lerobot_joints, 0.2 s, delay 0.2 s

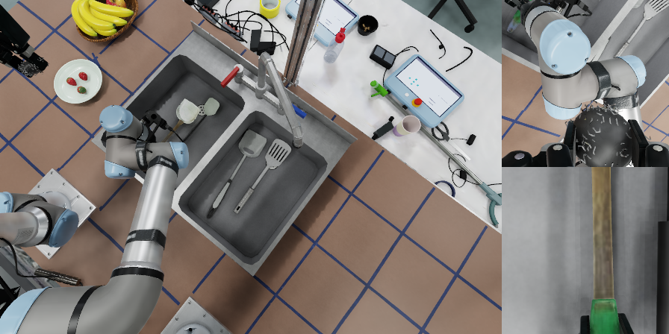R joints 132 -49 78 -119 -90 39, 445 211 40, -1 0 -100, 6 -100 0, 22. L joints -68 -87 -62 -133 61 -14, 437 264 551, 3 -53 -85, 63 -65 42, 40. Camera 492 -229 976, 13 12 -98, 64 -77 -1
{"right_j1.pos": 132.1, "right_j2.pos": -49.3, "right_j3.pos": 77.9, "right_j4.pos": -119.1, "right_j5.pos": -89.8, "right_j6.pos": 39.3, "right_grip.pos": 25, "left_j1.pos": -68.0, "left_j2.pos": -87.3, "left_j3.pos": -62.3, "left_j4.pos": -132.9, "left_j5.pos": 60.6, "left_j6.pos": -14.2, "left_grip.pos": 45}

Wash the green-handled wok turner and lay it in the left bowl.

{"right_j1.pos": 132.0, "right_j2.pos": -48.9, "right_j3.pos": 78.4, "right_j4.pos": -119.9, "right_j5.pos": -89.8, "right_j6.pos": 39.3, "right_grip.pos": 0, "left_j1.pos": -68.0, "left_j2.pos": -87.3, "left_j3.pos": -62.3, "left_j4.pos": -132.9, "left_j5.pos": 60.6, "left_j6.pos": -14.2, "left_grip.pos": 0}
